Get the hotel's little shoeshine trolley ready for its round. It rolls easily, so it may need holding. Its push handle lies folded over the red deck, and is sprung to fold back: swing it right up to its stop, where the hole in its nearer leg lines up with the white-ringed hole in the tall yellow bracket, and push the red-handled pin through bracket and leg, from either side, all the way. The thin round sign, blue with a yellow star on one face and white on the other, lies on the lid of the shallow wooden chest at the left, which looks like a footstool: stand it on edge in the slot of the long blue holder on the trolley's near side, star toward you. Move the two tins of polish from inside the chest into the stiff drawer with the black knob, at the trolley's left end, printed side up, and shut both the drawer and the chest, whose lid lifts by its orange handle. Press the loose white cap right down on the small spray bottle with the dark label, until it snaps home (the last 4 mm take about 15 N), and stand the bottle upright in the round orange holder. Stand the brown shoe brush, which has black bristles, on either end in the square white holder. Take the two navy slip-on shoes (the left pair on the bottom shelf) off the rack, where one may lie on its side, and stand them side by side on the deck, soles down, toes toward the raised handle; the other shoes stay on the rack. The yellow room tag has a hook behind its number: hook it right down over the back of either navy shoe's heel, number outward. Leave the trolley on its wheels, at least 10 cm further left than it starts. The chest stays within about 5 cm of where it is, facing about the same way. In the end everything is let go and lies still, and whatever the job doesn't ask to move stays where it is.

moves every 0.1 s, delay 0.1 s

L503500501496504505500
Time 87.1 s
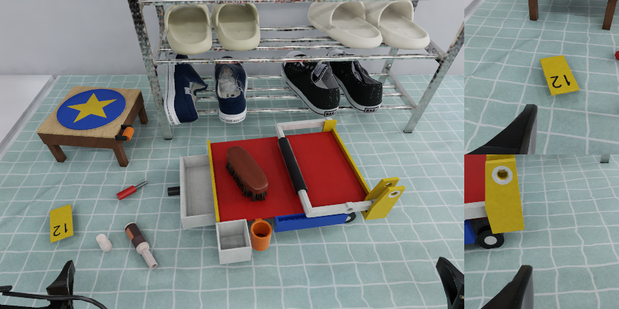C546 R586603296501537593600502499100 L427603293483540590599506516100

L505501501491509511500
L507500502488512515493
L507498503487514516493
L507497504487514517492
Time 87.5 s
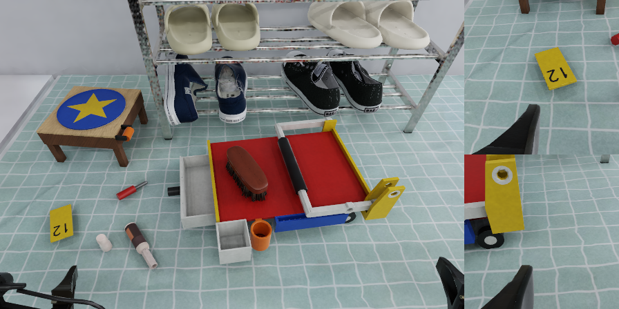C546 R586603296501537593600502499100 L429604293487550586597522501093

L507498504488514517495
L507498505488515517494
L507499505488516518500
L507499506489516517494
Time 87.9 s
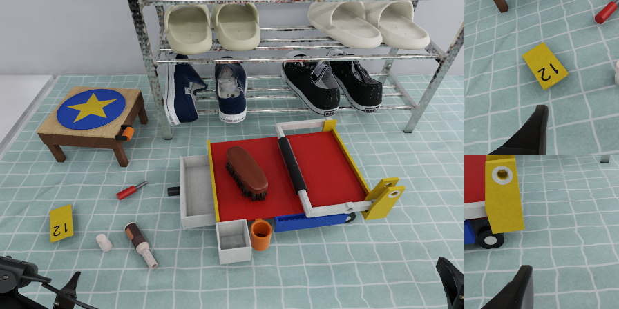C546 R586603296501537593600502499100 L431604294491558581591537484086

L507499506489516517500
L507499506489516517494
L507499507489517517500
L508500507490517516495
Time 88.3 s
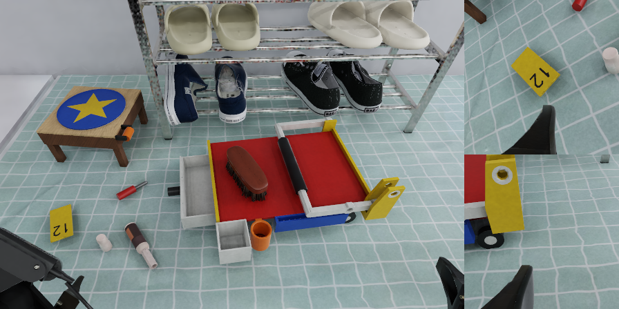C546 R586603296501537593600502499100 L433605296493567574579549463079

L509501507490518516500
L510501507490518515494
L510502508490517515495
L510502508490517515494
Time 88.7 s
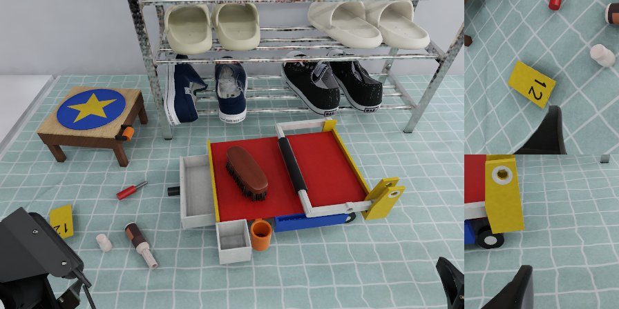C546 R586603296501537593600502499100 L436606298495574567560556443072

L510502508490517515500
L509502508491518516495
L510503509491518516500
L510504509491519516494
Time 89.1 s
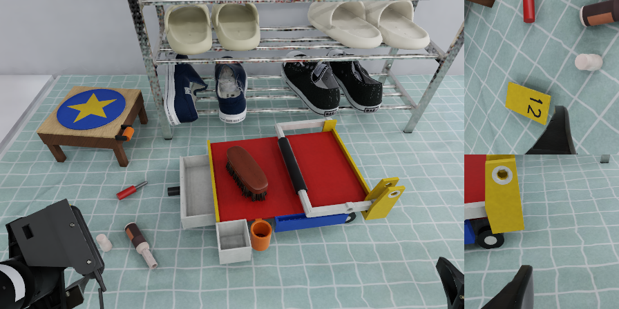C546 R586603296501537593600502499100 L439607300494580560537557427066

L510504509491519516495
L510504509491519515494
L510505508491519515500
L511505508492519515500
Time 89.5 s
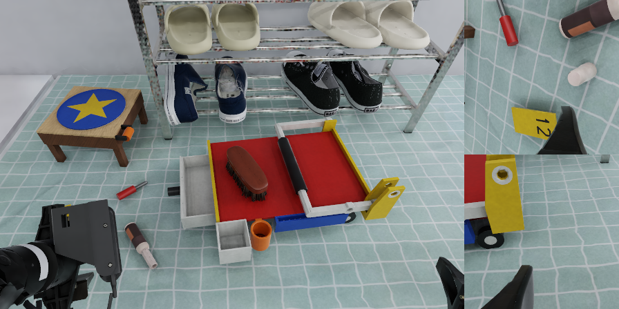C546 R586603296501537593600502499100 L442609303493585553512553416058

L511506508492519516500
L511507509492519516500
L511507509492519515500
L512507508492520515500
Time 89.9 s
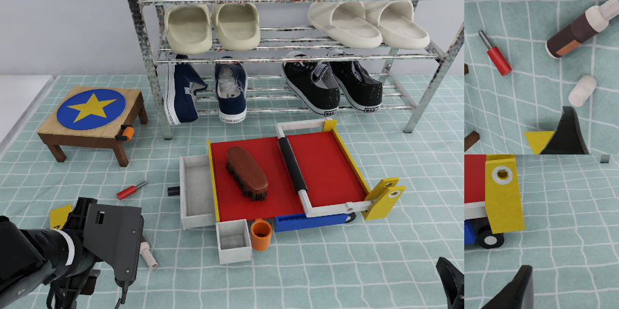C546 R586603296501537593600502499100 L446611305490588547485545412058

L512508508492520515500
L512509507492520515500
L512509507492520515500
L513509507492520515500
